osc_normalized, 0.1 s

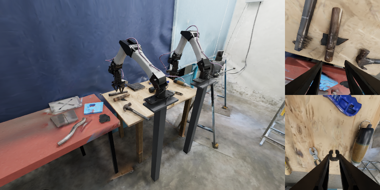R 351 -307 98, 2 0 -100, 12 -99 1, 22. L 453 295 99, 1 1 -100, -95 -32 -1, 52. Camera -487 746 646, 69 -52 -50, -60 -80 0

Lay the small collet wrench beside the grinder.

[0.010, -0.052, -0.041, 0.003, -0.004, -0.018, 1.00, 0.011, -0.019, -0.009, 0.004, 0.006, -0.026, -0.15]
